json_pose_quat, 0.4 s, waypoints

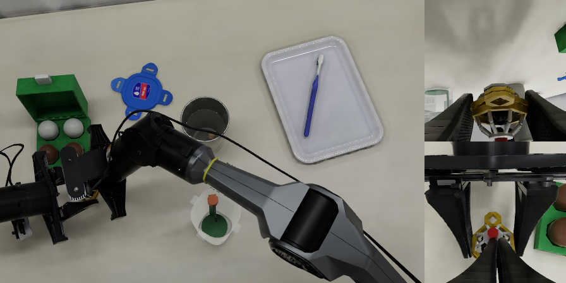R 303 209 97, -6 59 -81, 98 17 5, 0. L 299 224 66, 18 -77 -62, 98 19 5, 43. Camera 90 17 914, 31 -4 -95, -13 -99 0
{"right": {"position": [0.303, 0.209, 0.097], "rotation": [0.220, -0.604, -0.734, -0.218], "gripper": 0.000}, "left": {"position": [0.299, 0.224, 0.066], "rotation": [0.352, 0.579, 0.688, -0.261], "gripper": 0.043}}

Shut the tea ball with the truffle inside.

{"right": {"position": [0.299, 0.194, 0.138], "rotation": [0.226, -0.599, -0.735, -0.224]}, "left": {"position": [0.299, 0.223, 0.067], "rotation": [0.351, 0.581, 0.686, -0.263], "gripper": 0.036}}
